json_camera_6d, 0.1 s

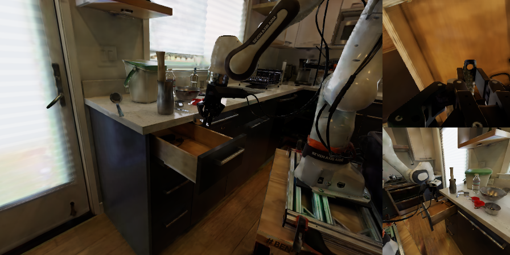R 70 -23 815, -18 89 42, -88 4 -48, 18. Camera 267, 6 -94 -35
{"arm": {"position": [0.070, -0.023, 0.815], "rotation": [0.442, 0.452, -0.775, -0.878, 0.044, -0.476], "gripper": 0.018}}

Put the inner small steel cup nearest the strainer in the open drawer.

{"arm": {"position": [0.064, 0.015, 0.830], "rotation": [0.439, 0.464, -0.770, -0.877, 0.034, -0.479], "gripper": 0.000}}
